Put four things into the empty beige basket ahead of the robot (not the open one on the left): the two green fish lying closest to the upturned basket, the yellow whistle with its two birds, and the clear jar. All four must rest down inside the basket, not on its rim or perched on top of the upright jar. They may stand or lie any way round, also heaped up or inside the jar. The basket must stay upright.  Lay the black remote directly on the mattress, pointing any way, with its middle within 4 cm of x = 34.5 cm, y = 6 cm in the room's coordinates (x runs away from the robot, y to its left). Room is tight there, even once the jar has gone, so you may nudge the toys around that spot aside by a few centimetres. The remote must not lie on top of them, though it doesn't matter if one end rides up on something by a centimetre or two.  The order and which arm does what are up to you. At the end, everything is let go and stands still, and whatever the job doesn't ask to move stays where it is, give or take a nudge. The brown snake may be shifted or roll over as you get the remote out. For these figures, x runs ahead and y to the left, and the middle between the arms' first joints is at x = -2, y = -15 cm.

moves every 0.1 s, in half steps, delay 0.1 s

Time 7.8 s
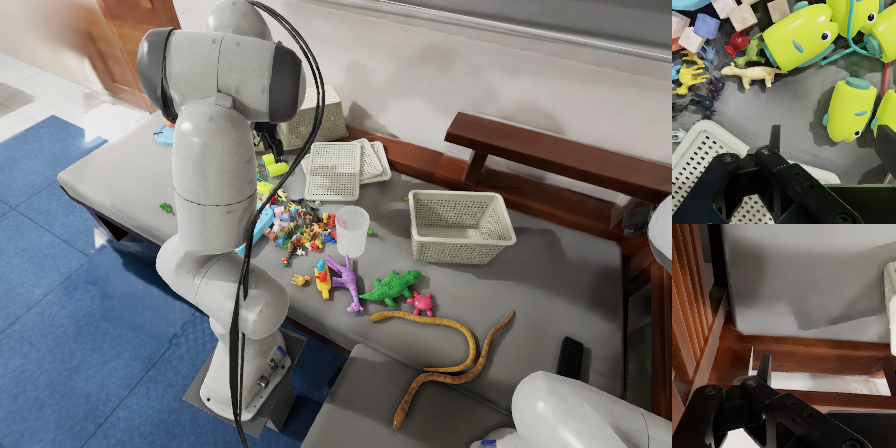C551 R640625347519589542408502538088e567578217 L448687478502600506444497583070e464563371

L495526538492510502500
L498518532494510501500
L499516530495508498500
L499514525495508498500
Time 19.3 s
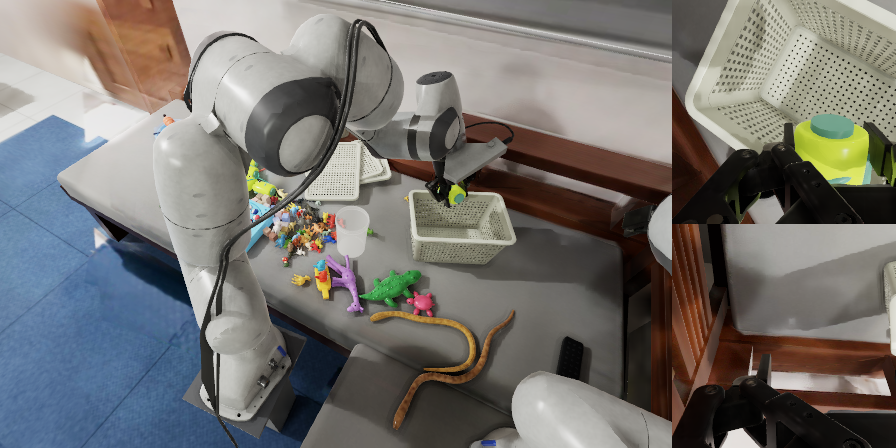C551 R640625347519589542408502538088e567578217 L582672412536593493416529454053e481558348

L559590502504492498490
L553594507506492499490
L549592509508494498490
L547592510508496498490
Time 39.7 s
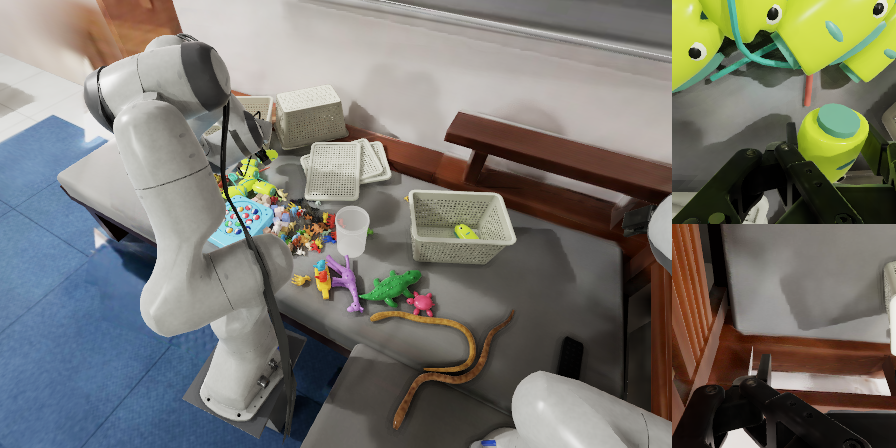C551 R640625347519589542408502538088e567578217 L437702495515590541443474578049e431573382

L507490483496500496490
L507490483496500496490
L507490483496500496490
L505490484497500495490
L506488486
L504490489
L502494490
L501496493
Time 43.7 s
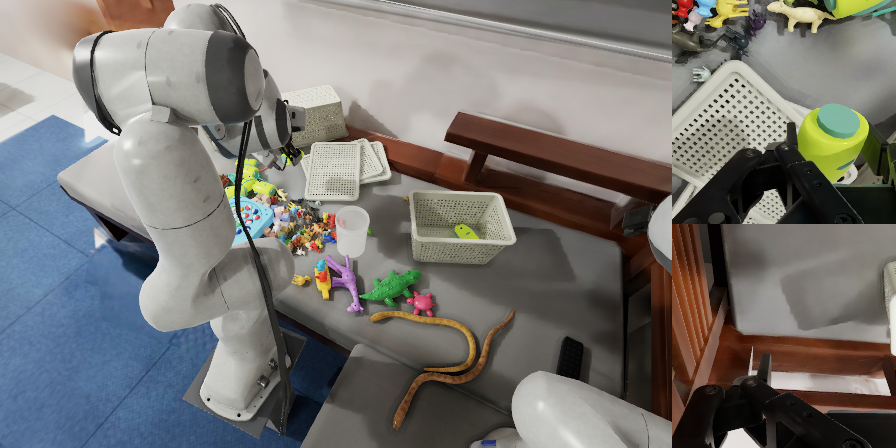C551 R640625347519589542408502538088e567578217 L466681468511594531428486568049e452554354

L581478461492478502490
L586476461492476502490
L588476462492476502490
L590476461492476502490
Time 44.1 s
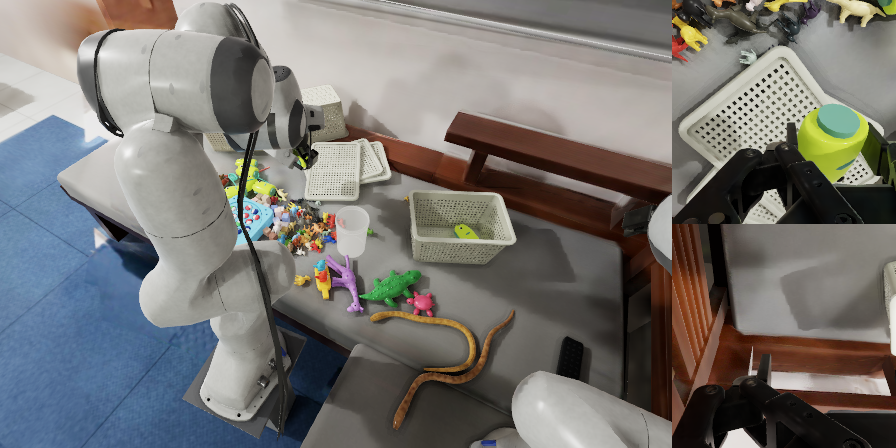C551 R640625347519589542408502538088e567578217 L478679461508596526422490562049e456553349

L591476463492476502490
L590476466494478501490
L591476468494478501490
L592474469494478501490
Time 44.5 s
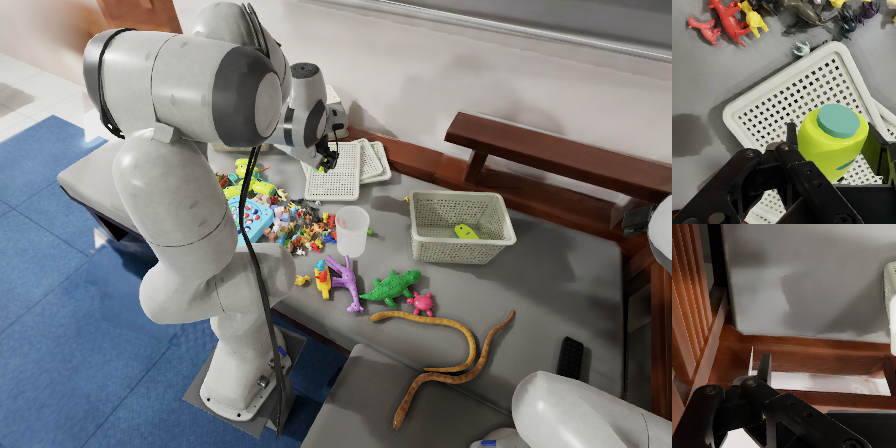C551 R640625347519589542408502538088e567578217 L491677453505598521417493555049e459552345

L593474471494476501490
L597472474494476501490
L597472476494478501490
L598472477494478501490
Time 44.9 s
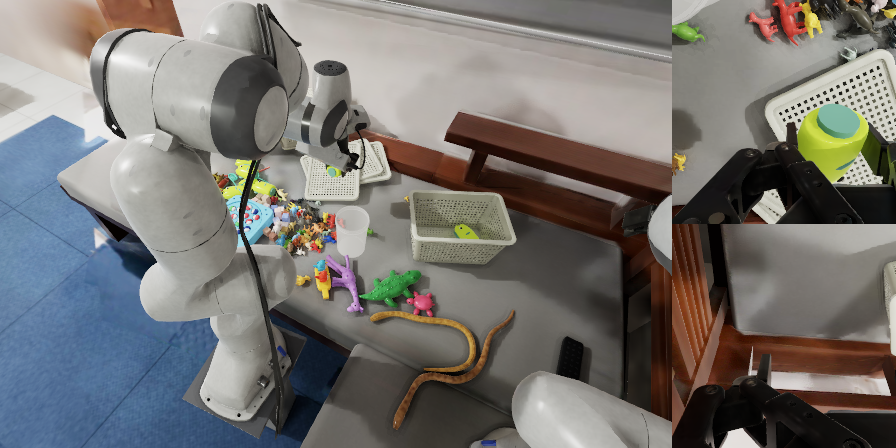C551 R640625347519589542408502538088e567578217 L503675446503599516411495546049e462552342

L599472479493478499490
L601474478493478499490
L601476478493478499490
L604478479493478499490
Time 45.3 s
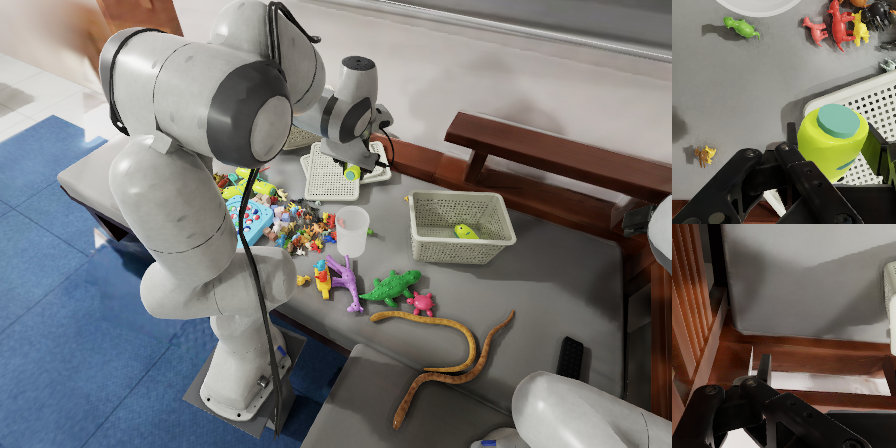C551 R640625347519589542408502538088e567578217 L516672439500599512407496538049e463552341

L606480480493478499490
L609482481492478497490
L612482482492476497490
L613484484491476496490
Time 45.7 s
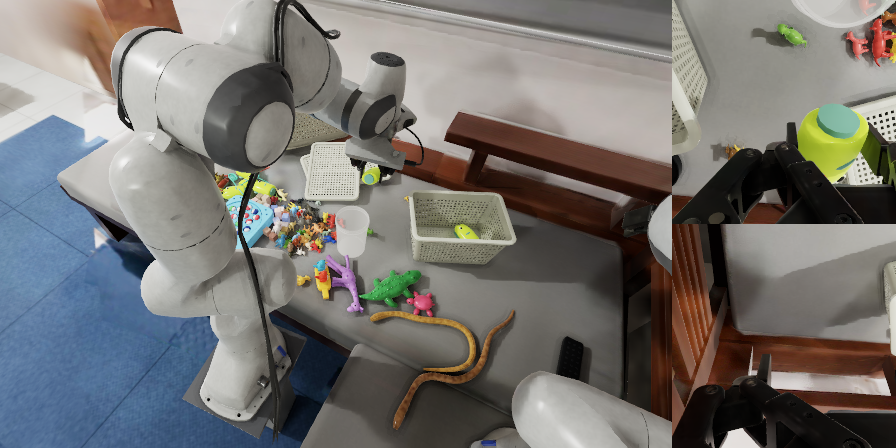C551 R640625347519589542408502538088e567578217 L528669432499600507404497529049e465552341

L613484484491476496490
L614486483489478496490
L614486483489478496490
L614486483489478496490
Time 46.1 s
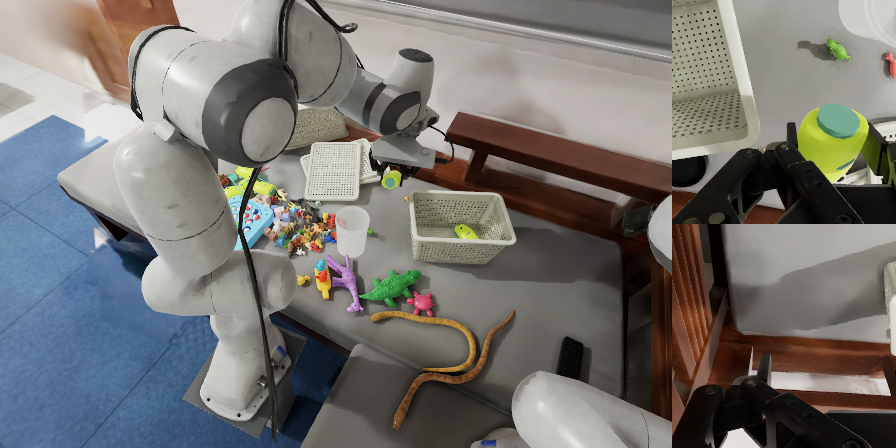C551 R640625347519589542408502538088e567578217 L541667426498600502402498519049e466553346

L616490482491476496490
L616494482492476497490
L616498482490476498490
L615506480490478498490
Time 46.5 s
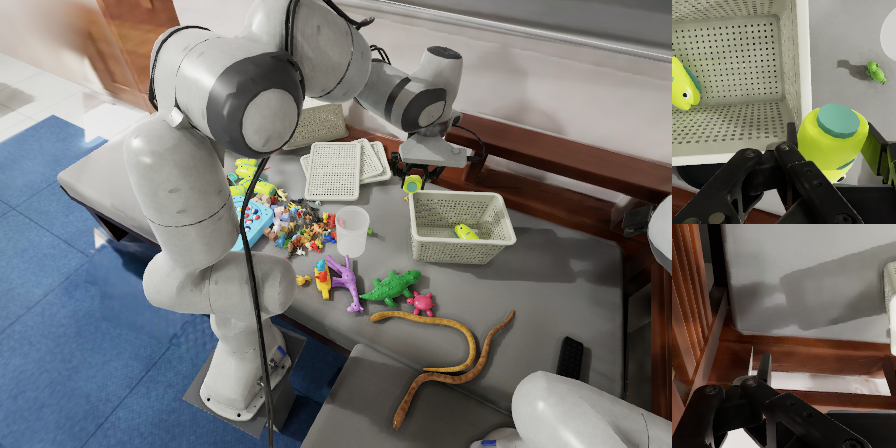C551 R640625347519589542408502538088e567578217 L554665419499600497400499510049e468555351

L615514480489476496490
L614520481489476496490
L610532483490476498490
L606542484490476498490
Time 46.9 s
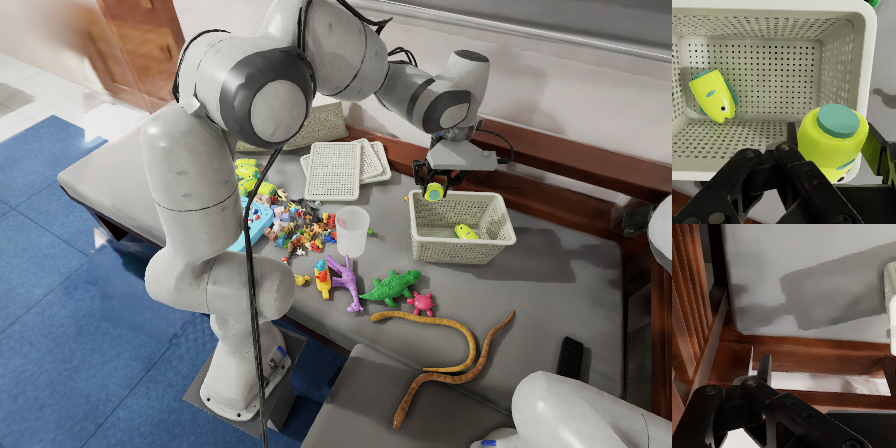C551 R640625347519589542408502538088e567578217 L567666412500600491400500500049e472559359

L600556485493480499490
L595568488495484498490
L585580491499488498490
L580590495501490497490
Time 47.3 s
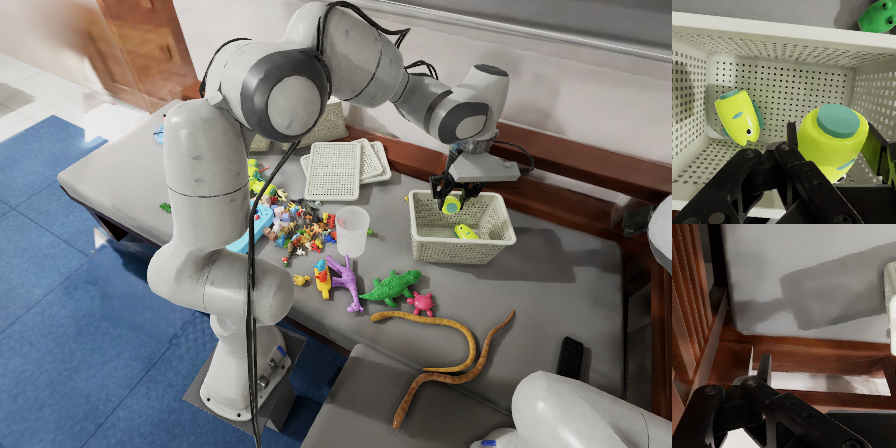C551 R640625347519589542408502538088e567578217 L576674406499599486400498494049e477564366

L574598501503492496490
L567604504504492494490
L561608505504494494490
L554606509505494493490
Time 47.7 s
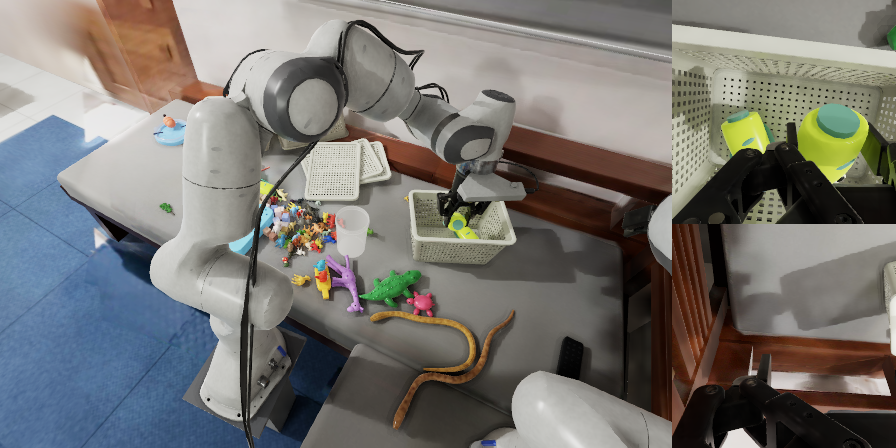C551 R640625347519589542408502538088e567578217 L581685402498599485400497493049e482568371

L547598510506494495490
L542586512506494495490
L538572512506494495490
L537560515508494494490
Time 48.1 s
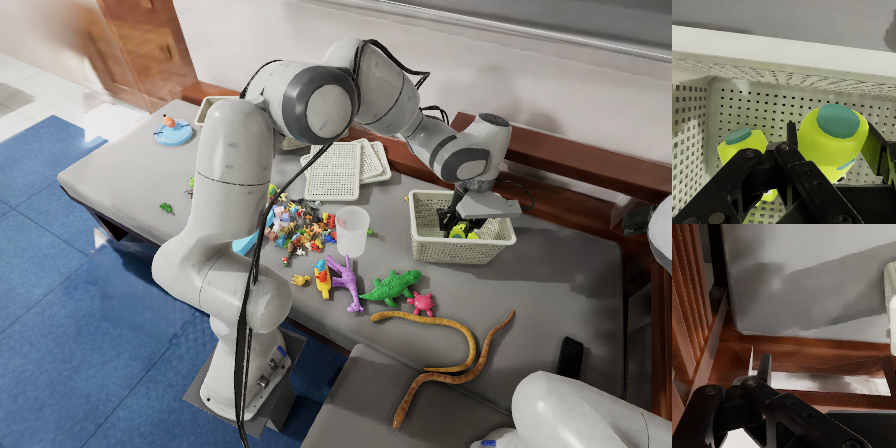C551 R640625347519589542408502538088e567578217 L583697401499599484400497493049e486573375

L536546518508494494490
L533540517509494495490
L533538517509496495490
L532538515509496495490
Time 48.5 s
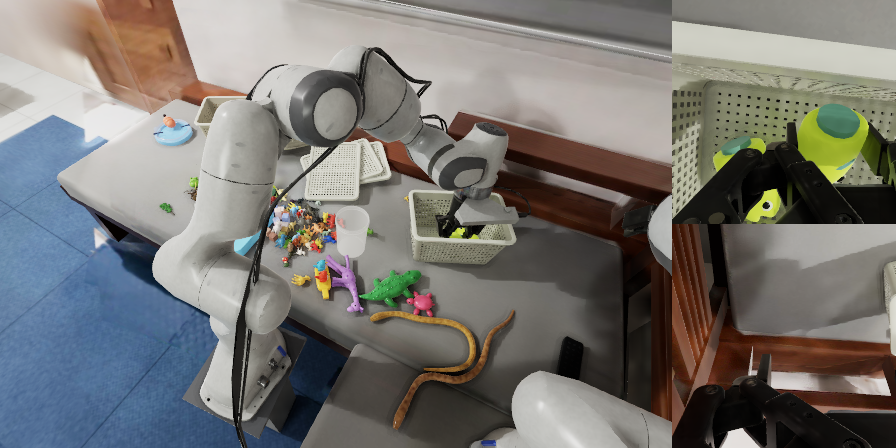C551 R640625347519589542408502538088e567578217 L583702400499599485400497493049e488576376

L532540515506496495490
L532538515506494495490
L531538518506494495490
L531536518508494494490
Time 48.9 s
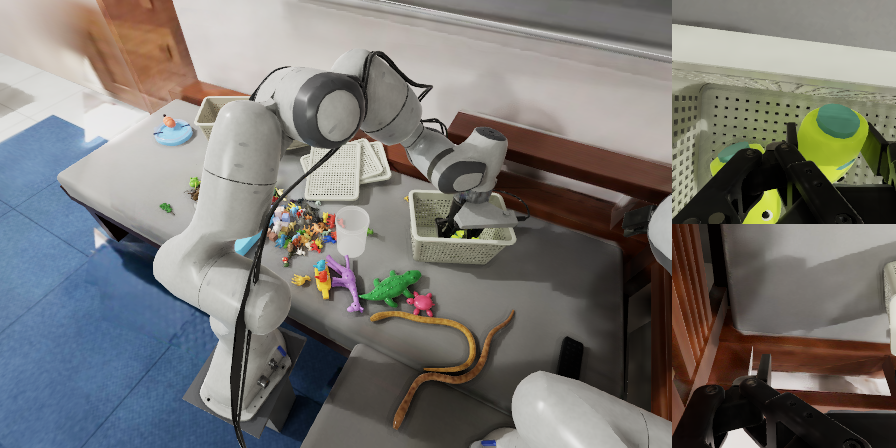C551 R640625347519589542408502538088e567578217 L583704400498599484400497493049e489577377

L533530517508496494490
L533526517508496494490
L530522516506496495490
L531520518507496496490
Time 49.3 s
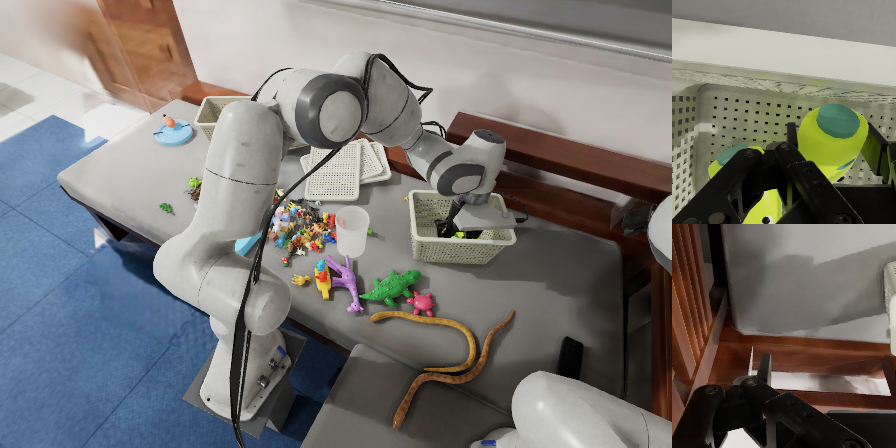C551 R640625347519589542408502538088e567578217 L584706400499599485400498493049e489578377

L530520519507496496514
L530520519507496496509
L529520517507496496509
L529520517507496496500
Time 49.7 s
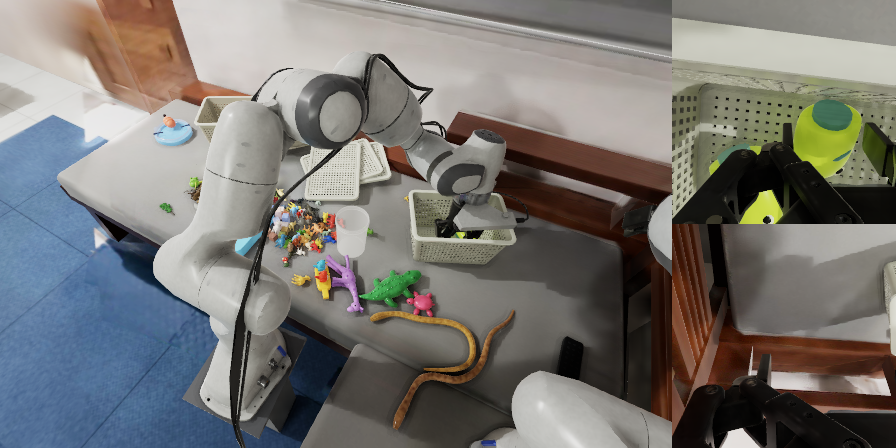C551 R640625347519589542408502538088e567578217 L584706400499599485400498493058e489578377

L529522517507496496500
L529522517507496496500
L529522517507496496500
L529520517507496496500
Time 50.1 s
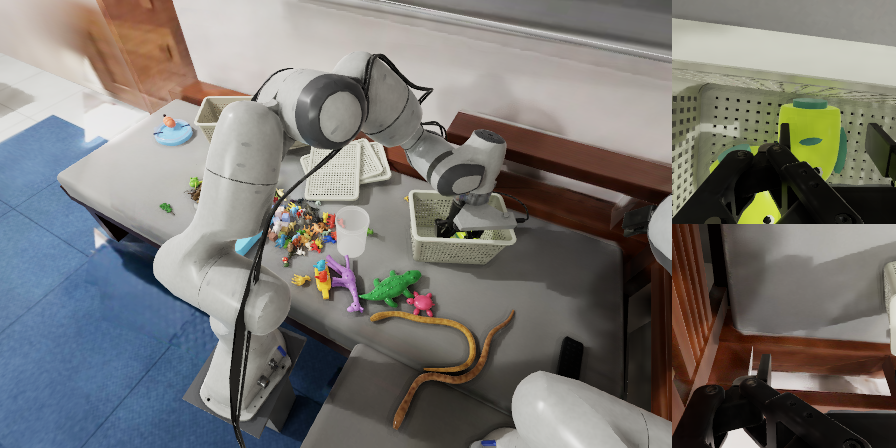C551 R640625347519589542408502538088e567578217 L584706400499599485400498493058e490578377

L529520517507496496500
L527520513506496495500
L524516512504496496500
L520516512504496496500
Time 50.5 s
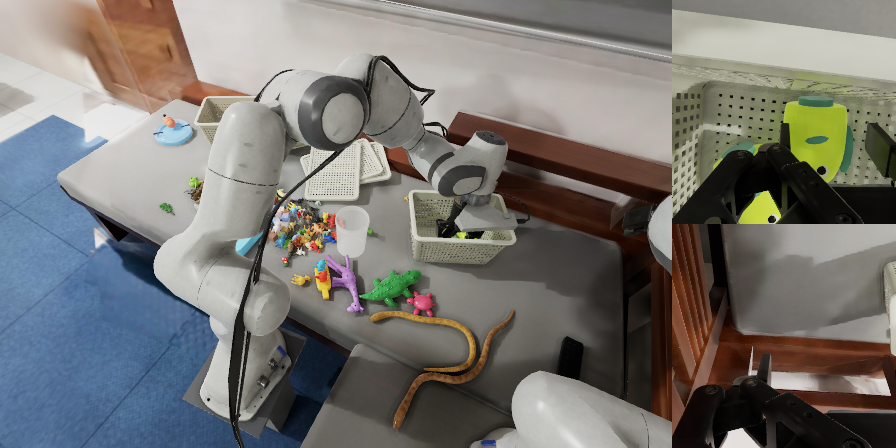C551 R640625347519589542408502538088e567578217 L585707401499599486400498492058e490578377

L520514512504496496500
L520514512504496496500
L519514511504496496500
L519514511504496496500
L519514511504496496500
L518514509505496497500
L518514509
L518514509
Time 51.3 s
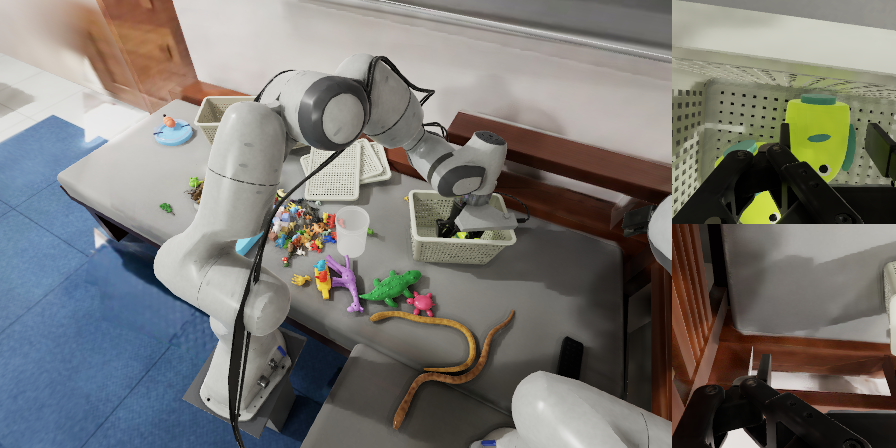C551 R640625347519589542408502538088e567578217 L585707401500599486400499492058e490578378

L518512509
L518512509
L517512512
L517512512
L516482514
L516452519
L507406523
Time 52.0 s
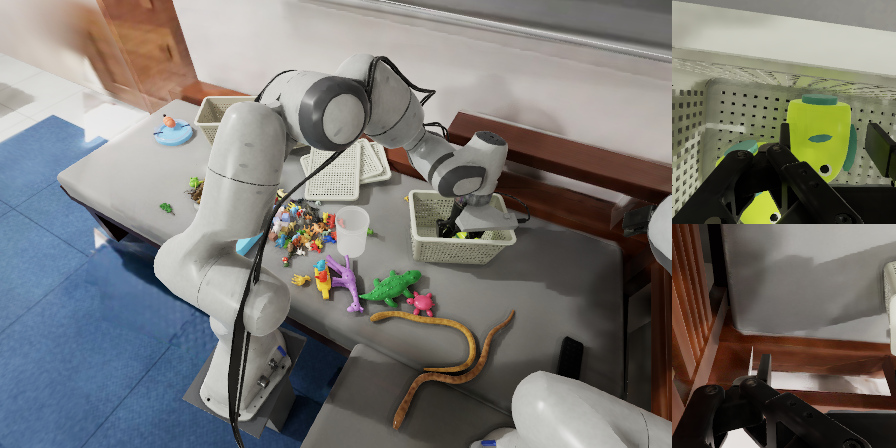C551 R640625347519589542408502538088e567578217 L586706402500599487400499491058e490577376

L493366521
L463346521502502499500
L437342521
L411372518505506502500
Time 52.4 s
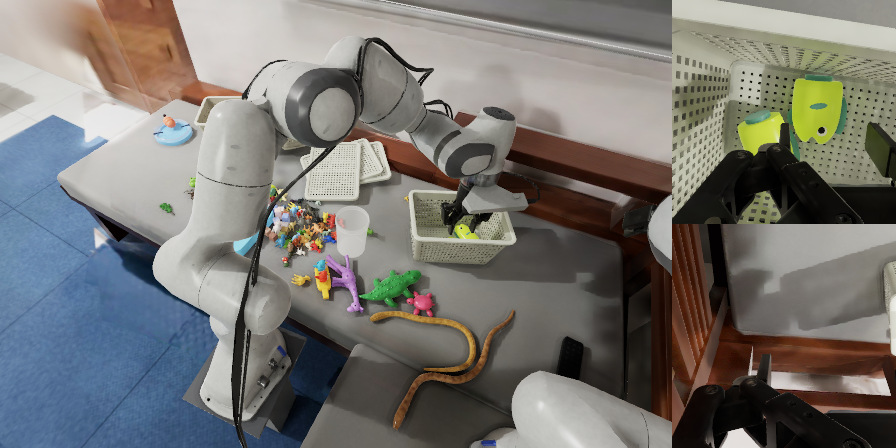C551 R640625347519589542408502538088e567578217 L585686405502599488400500490058e485570371

L392404512506508504500
L386440504506508504493
L385462498506510504493
L412480495505506502495
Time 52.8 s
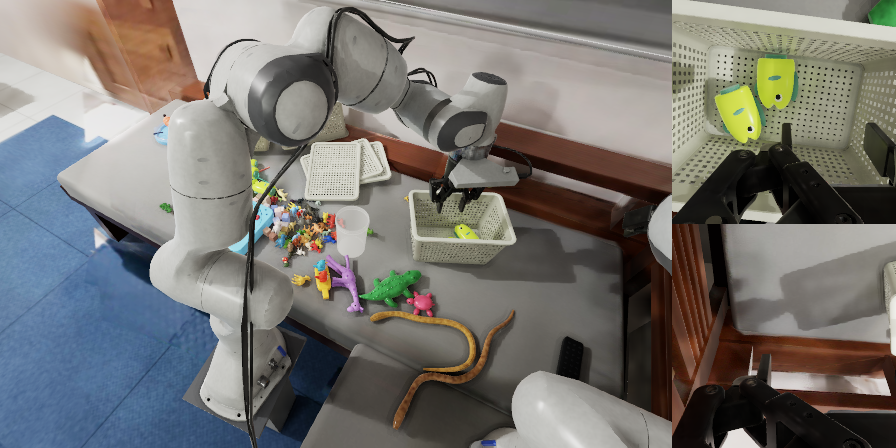C551 R640625347519589542408502538088e567578217 L572674408500600490400499494050e476561361

L415488496505506502496
L413492497507506501500
L405494499507508501500
L398496502508508498495
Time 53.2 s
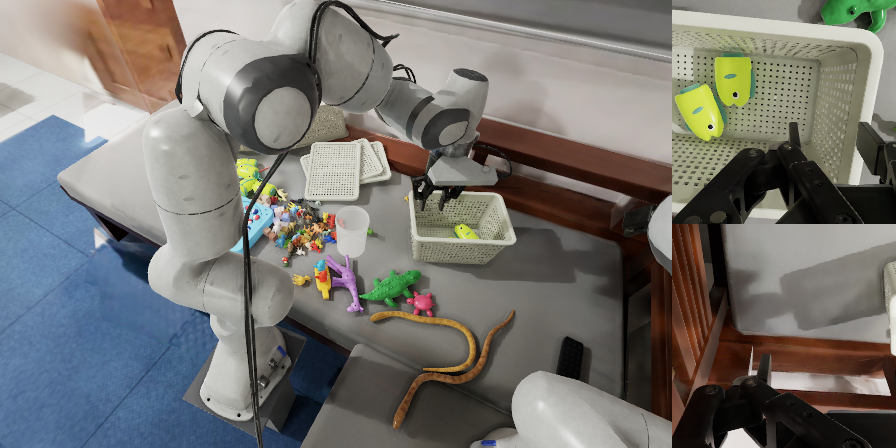C551 R640625347519589542408502538088e567578217 L559672407497600491400496496046e471556352

L395496506510508497495
L394498508512508496500
L394498508513508498500
L401498507513508498500
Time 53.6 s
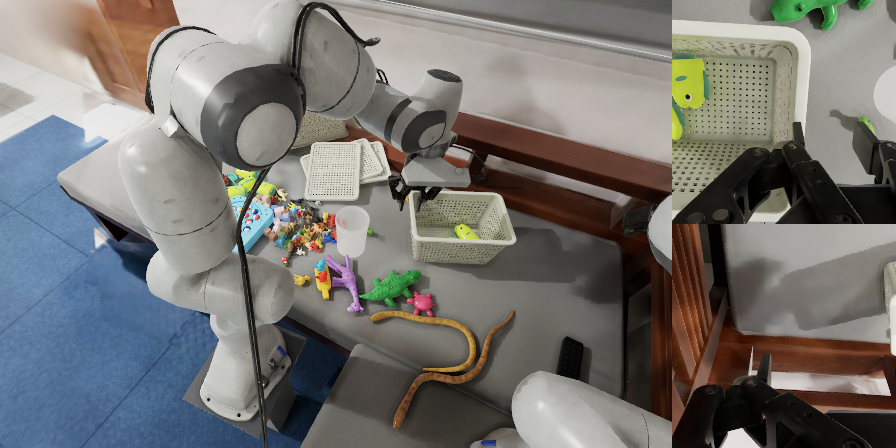C551 R640625347519589542408502538088e567578217 L544672408495600493400495500041e467553342

L414498507512506496500
L428498507512506496500
L452498506509504495500
L461500506509504495495
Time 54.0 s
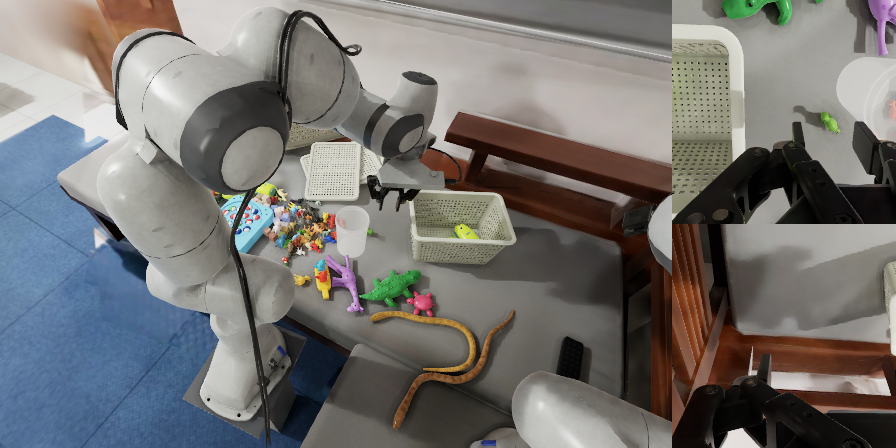C551 R640625347519589542408502538088e567578217 L533672408494600496400494502041e464552333

L470500506507504496495
L472500507506504495500
L475500508506504495500
L478500509506504495500
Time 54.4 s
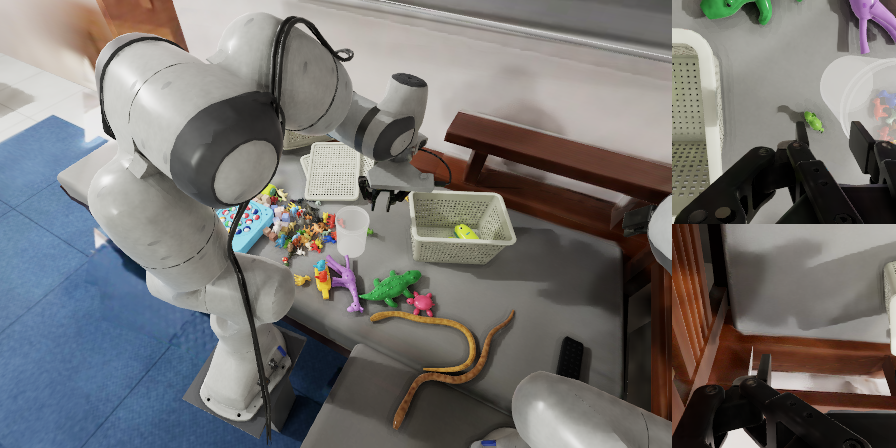C551 R640625347519589542408502538088e567578217 L529672408494600497400494503036e463551330

L480500510506504495500
L482500509504502496500
L482500509504502496500
L487500509504502496500
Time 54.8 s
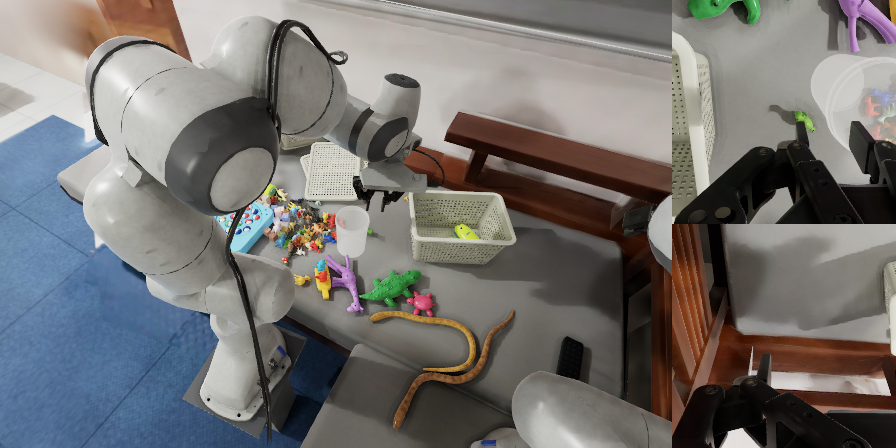C551 R640625347519589542408502538088e567578217 L525672408493600498400494504036e462551327

L493500508504502496500
L497500508504502496500
L502500508504502496500
L503500510504502496500
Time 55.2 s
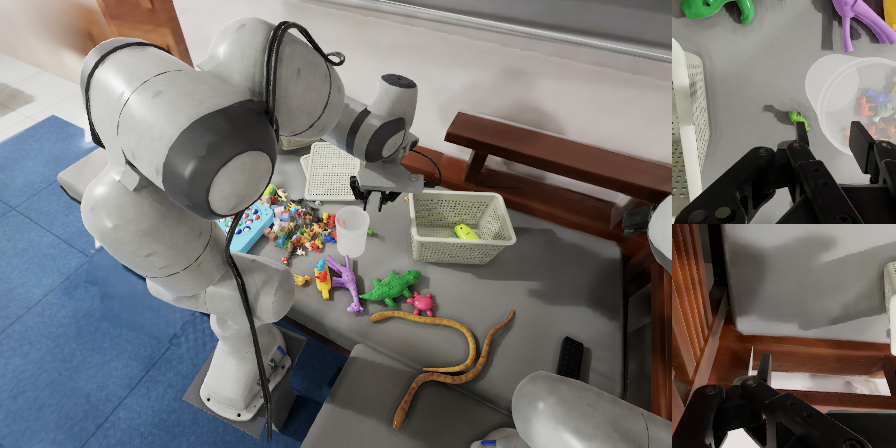C551 R640625347519589542408502538088e567578217 L524672408493600498400493504036e462551326

L503500510504502496500
L503500510504502496500
L503500510504502496500
L503500510504502496500
L501500506504502496500
L500500504
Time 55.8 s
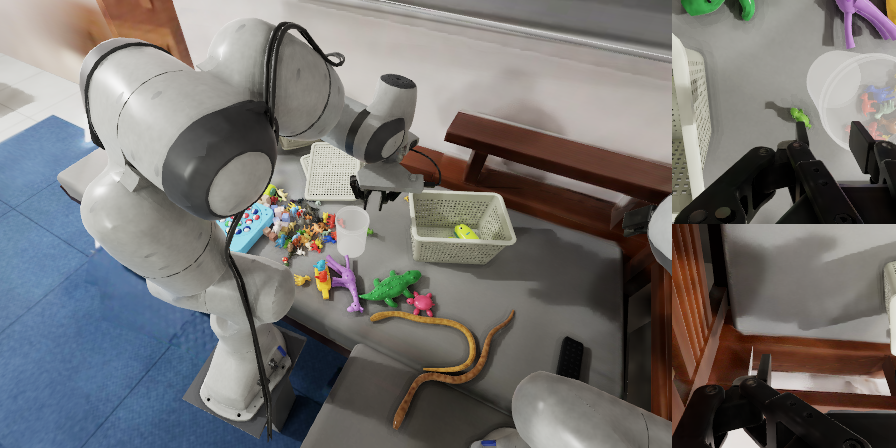C551 R640625347519589542408502538088e567578217 L524672409494600500400494505036e462551326

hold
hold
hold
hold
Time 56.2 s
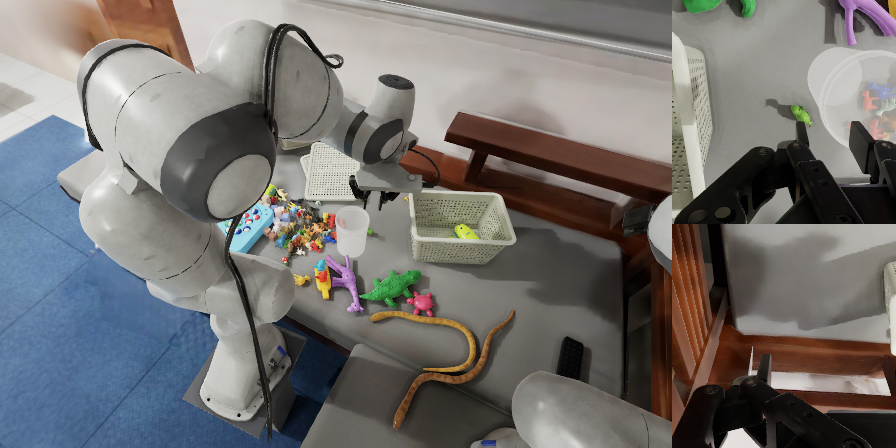C551 R640625347519589542408502538088e567578217 L524672409495600501400495505036e462551325

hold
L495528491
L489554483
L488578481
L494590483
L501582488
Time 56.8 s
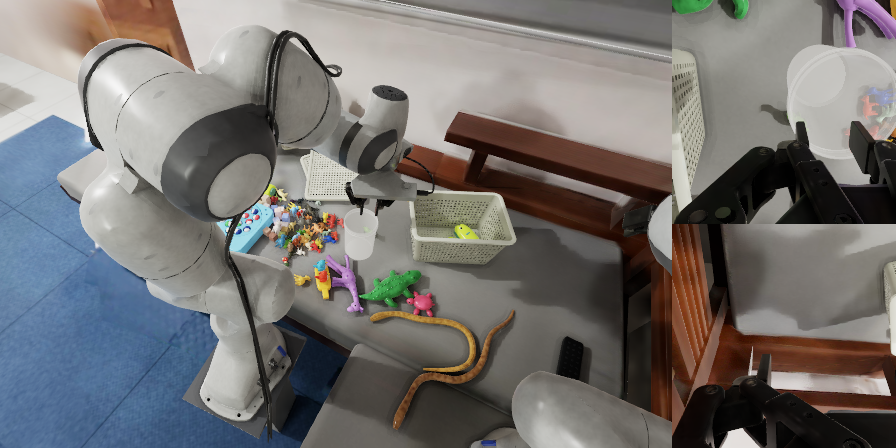C551 R640625347519589542408502538088e567578217 L521680407496600502400496505036e462551327

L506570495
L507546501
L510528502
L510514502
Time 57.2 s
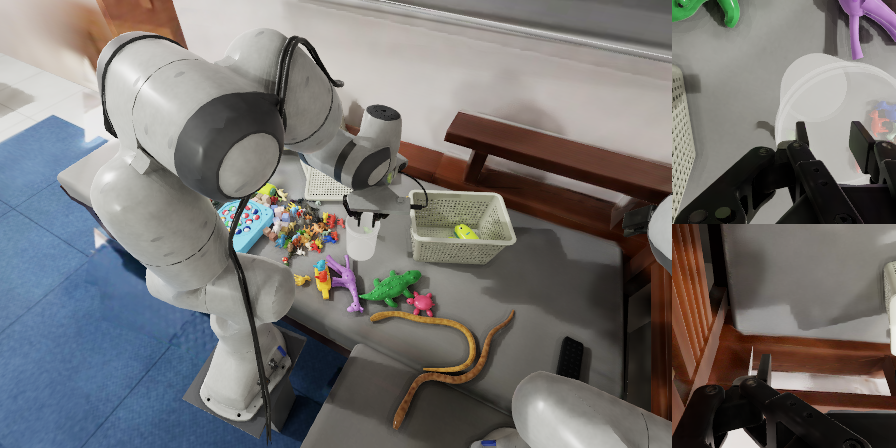C551 R640625347519589542408502538088e567578217 L521687406497600500400497506036e463551332

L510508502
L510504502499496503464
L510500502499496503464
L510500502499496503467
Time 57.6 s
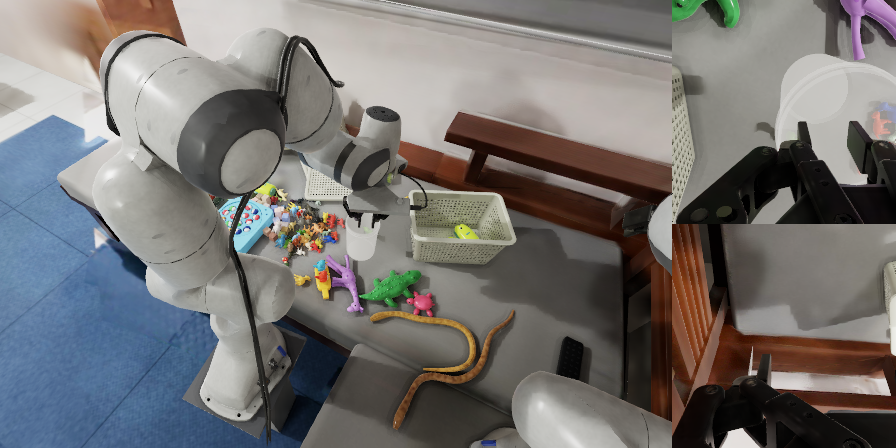C551 R640625347519589542408502538088e567578217 L521688406497600500400497506028e464551333

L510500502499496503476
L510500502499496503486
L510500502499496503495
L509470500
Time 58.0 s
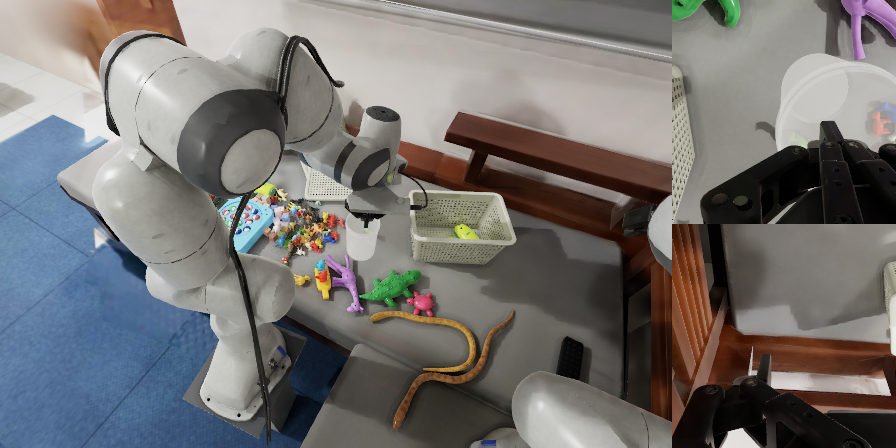C551 R640625347519589542408502538088e567578217 L521687406497600501400497505000e464551332

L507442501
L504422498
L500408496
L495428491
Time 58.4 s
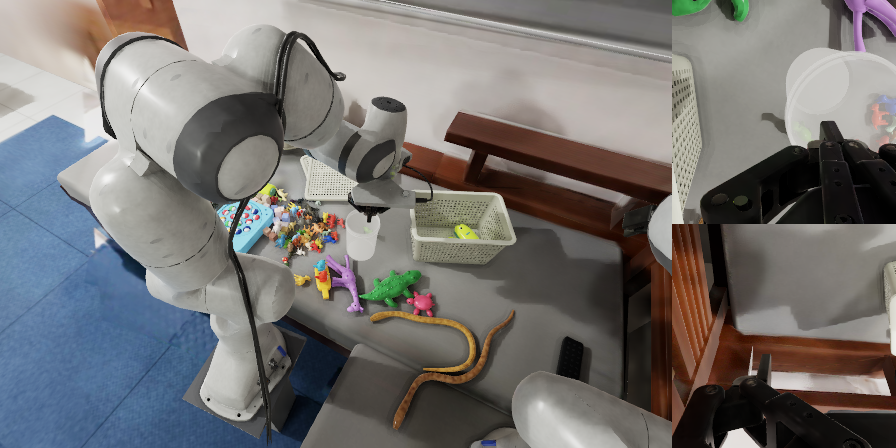C551 R640625347519589542408502538088e567578217 L523680408496600501400496504000e463551329

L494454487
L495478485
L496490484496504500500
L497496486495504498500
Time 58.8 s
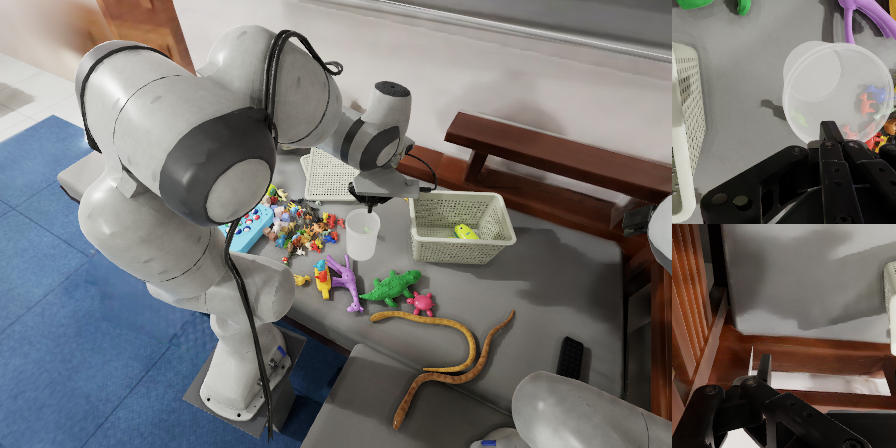C551 R640625347519589542408502538088e567578217 L522674408495600502400495503000e462551324

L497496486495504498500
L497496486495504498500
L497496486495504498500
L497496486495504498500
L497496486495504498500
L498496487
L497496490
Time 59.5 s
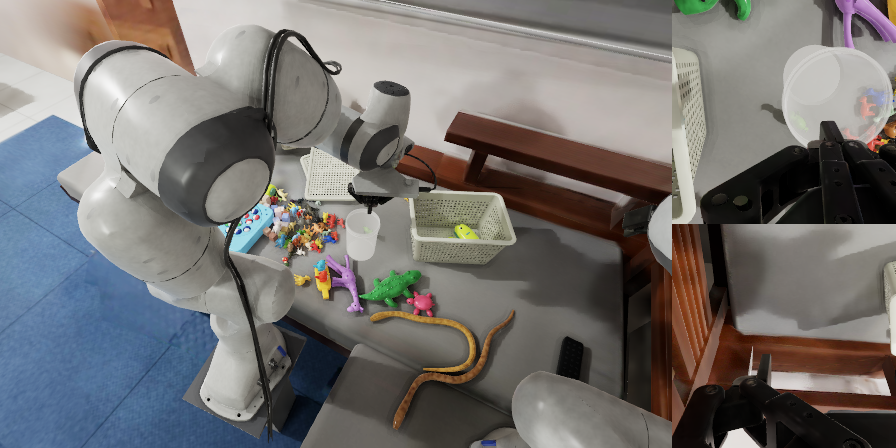C551 R640625347519589542408502538088e567578217 L522674407496600500400496504000e462551324

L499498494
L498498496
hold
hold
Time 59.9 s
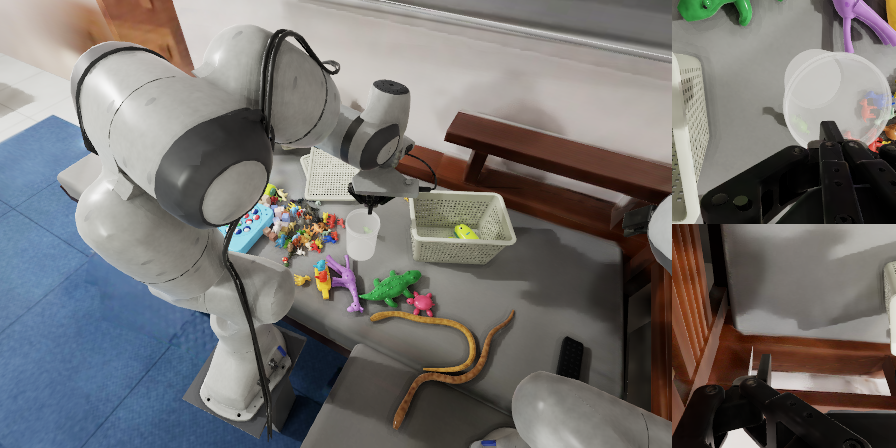C551 R640625347519589542408502538088e567578217 L522674407496600500400496504000e461551324

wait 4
L511500495500500500536
L521496492500500500536
L529494490500500500533
L531494491500500500524
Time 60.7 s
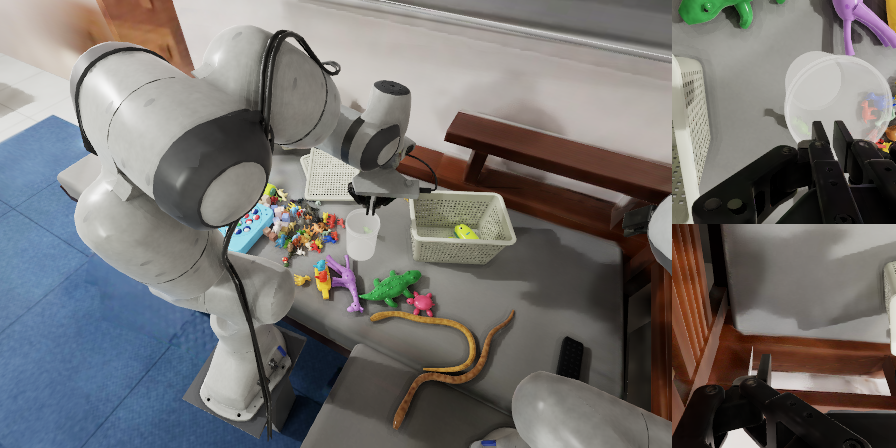C551 R640625347519589542408502538088e567578217 L523674405496600500400496506020e461551323

L533492495501498502515
L533492495501496502507
L532492497
L532494497
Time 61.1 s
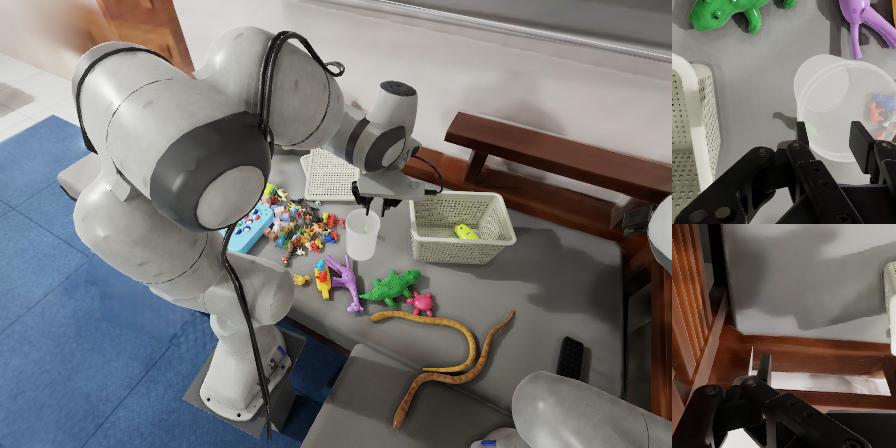C551 R640625347519589542408502538088e567578217 L526673404496600500400496507036e461551323

L529496499
L524498499
L519500502
L517502503
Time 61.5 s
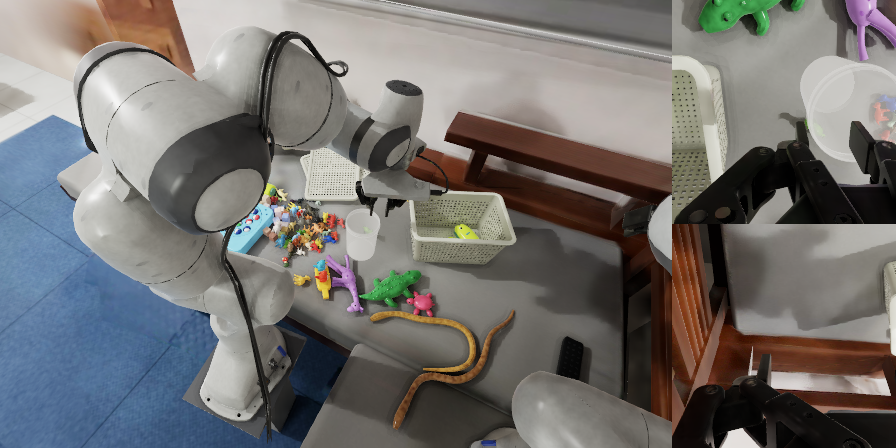C551 R640625347519589542408502538088e567578217 L528672403496600501400496507036e462551323

L515502504
L515502504
L515502504
L515502504
L513502504
L508504507
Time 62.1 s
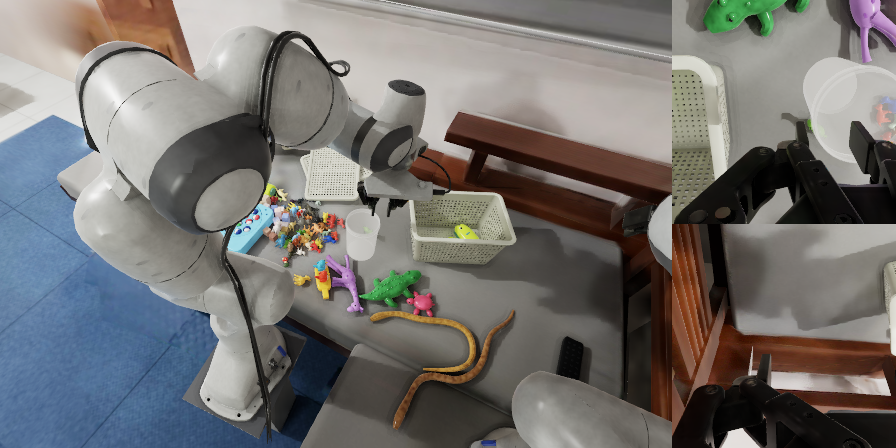C551 R640625347519589542408502538088e567578217 L530672403496600500400496505036e462551324

L502504508
L497504508
L496502506
L494500505
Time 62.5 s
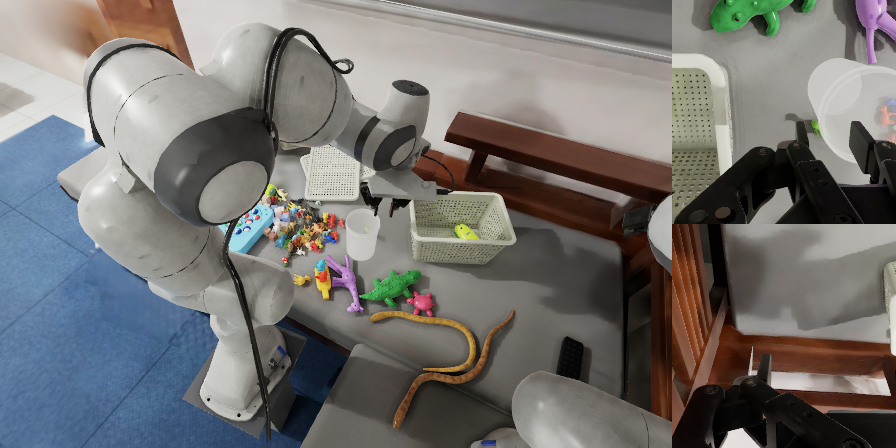C551 R640625347519589542408502538088e567578217 L531672403496600500400496504036e462551325

L494500505
L494500505
L494500505
L496500504
L496500504
L495500503
L496500502
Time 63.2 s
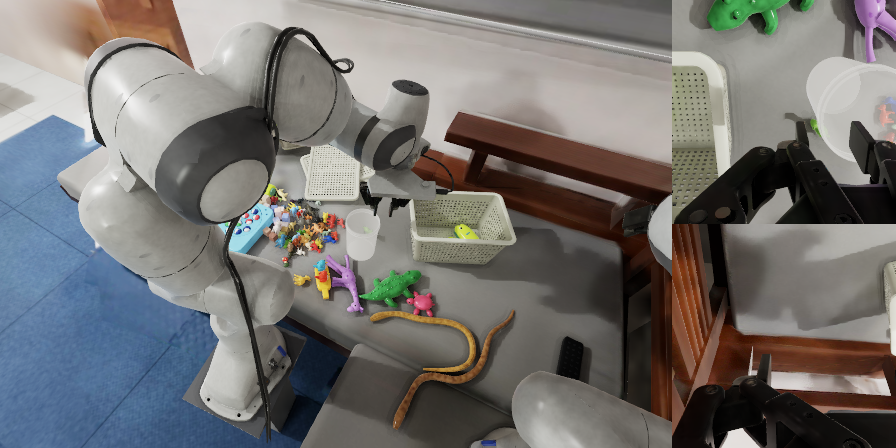C551 R640625347519589542408502538088e567578217 L530672404495600500400495504036e462551325

hold
hold
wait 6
L498528501
L496558502
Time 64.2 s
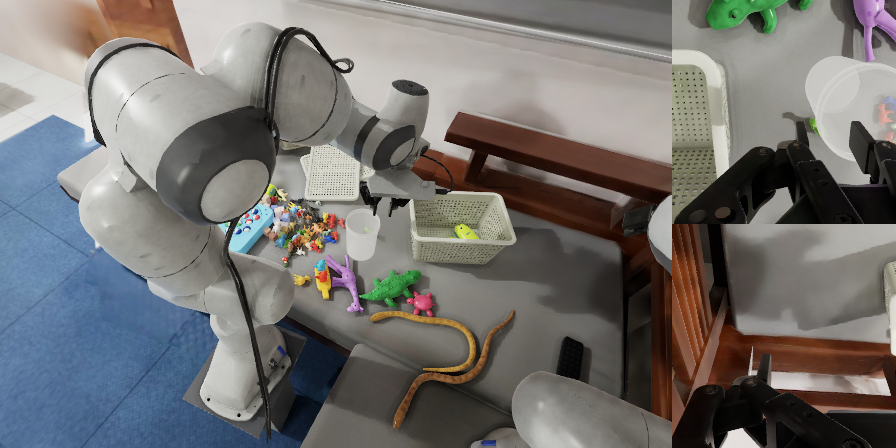C551 R640625347519589542408502538088e567578217 L530673404495600500400495505036e463551327

L496580502
L499588503
L501586502
L504566503
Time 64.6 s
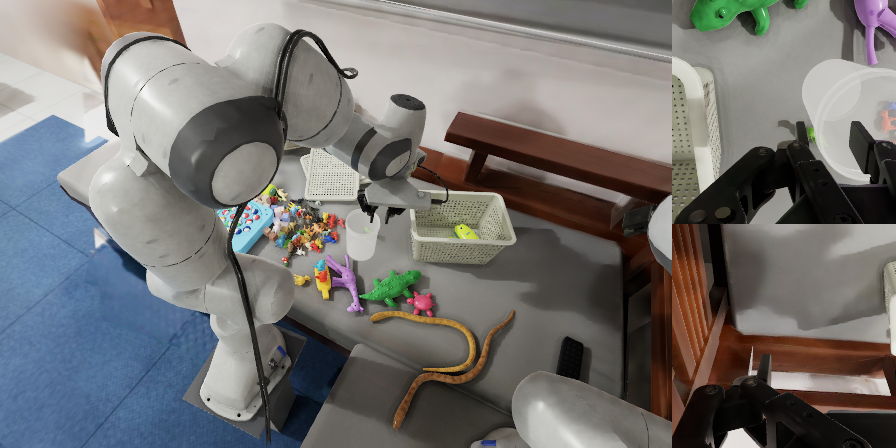C551 R640625347519589542408502538088e567578217 L528683404493600500400493505036e464551332

L505546502
L505526502
L505514502
L505504502504500496464
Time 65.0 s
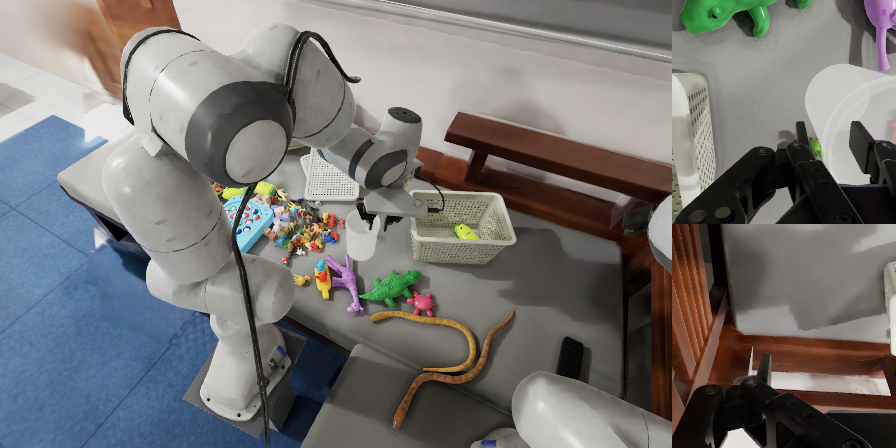C551 R640625347519589542408502538088e567578217 L529688404494600498400494505036e466552337

L504498503504500496464
L504498503504500496467
L504498503504500496476
L504498503504500496486
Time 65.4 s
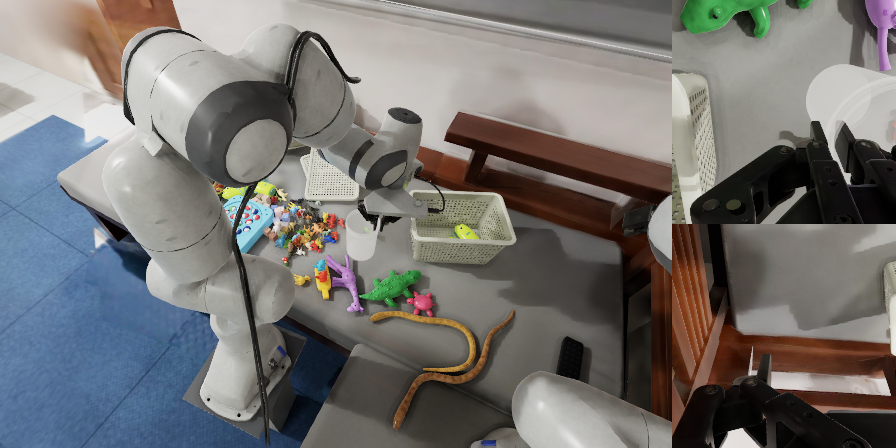C551 R640625347519589542408502538088e567578217 L529688404494600498400494505005e466552337

L504498503504500496495
L501490502503500496495
L499480498503500496495
L496438497
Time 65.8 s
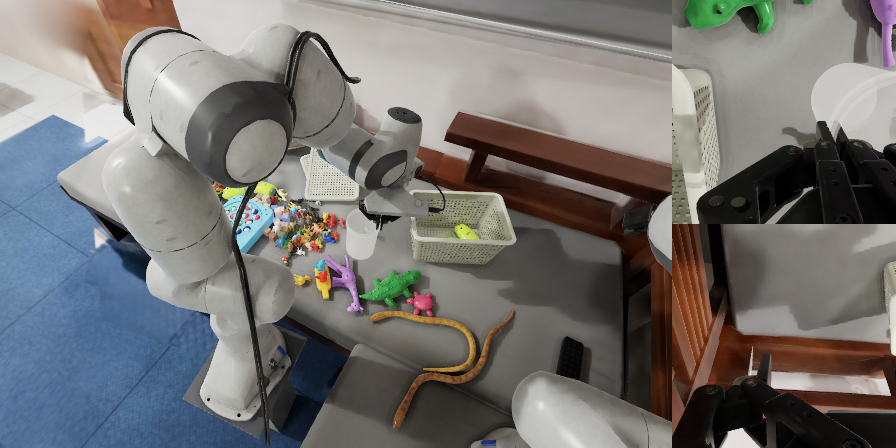C551 R640625347519589542408502538088e567578217 L530687404495600500400495505005e465552335

L496396496
L492406493
L494428492
L495460487
